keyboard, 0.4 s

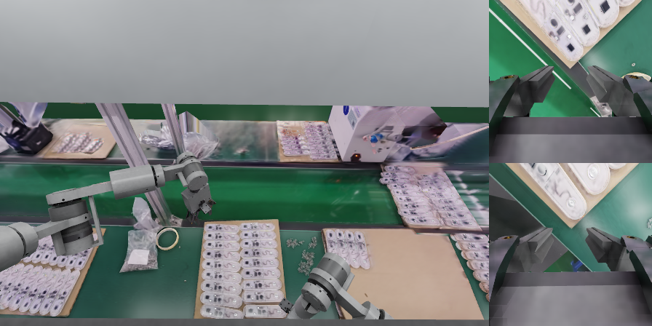R 140 879 105, -1 100 -1, 70 1 71, 51. L -174 861 460, 0 100 0, -69 0 -73, 50. Base. Camera 918, 0 75 66, 100 1 0

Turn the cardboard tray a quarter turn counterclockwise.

R> x1 L> a4 f17 s3 e1 j1
